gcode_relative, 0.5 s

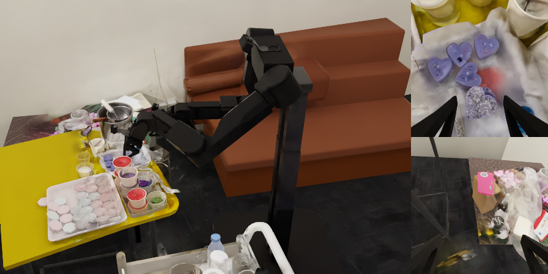R 602 -267 -58, 83 -9 -56, -2 -99 13, 99. L 697 77 47, 48 0 -88, -2 -100 -1, 58. Base. Camera 510 1690 1216, -7 -82 -56, -100 9 0

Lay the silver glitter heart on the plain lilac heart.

T2 G91 G1 X-4.9 Y-3.1 Z10.0 A-0.6 B1.2 C0.1 S60.0
